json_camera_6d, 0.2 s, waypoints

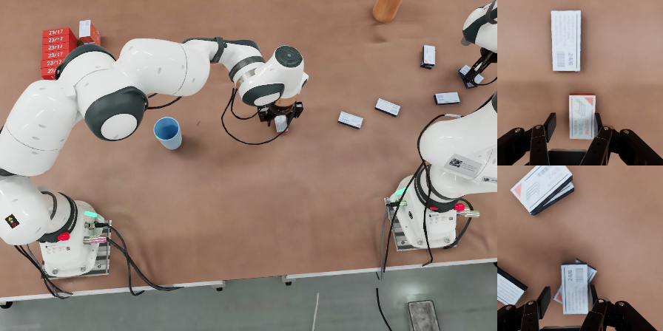R 757 -309 1323, 1 34 94, 73 -64 23, 58. L 97 -144 1288, 0 35 94, 99 -12 5, 59. Camera 1184, -1 -34 -94
{"right": {"position": [0.757, -0.309, 1.323], "rotation": [-0.683, -0.684, 0.257, 0.730, -0.644, 0.229], "gripper": 0.058}, "left": {"position": [0.097, -0.144, 1.288], "rotation": [-0.125, -0.929, 0.349, 0.992, -0.117, 0.045], "gripper": 0.059}}

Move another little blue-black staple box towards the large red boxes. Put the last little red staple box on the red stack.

{"right": {"position": [0.760, -0.310, 1.333], "rotation": [-0.680, -0.686, 0.259, 0.733, -0.642, 0.225], "gripper": 0.058}, "left": {"position": [0.106, -0.143, 1.295], "rotation": [-0.125, -0.930, 0.345, 0.992, -0.121, 0.032], "gripper": 0.058}}
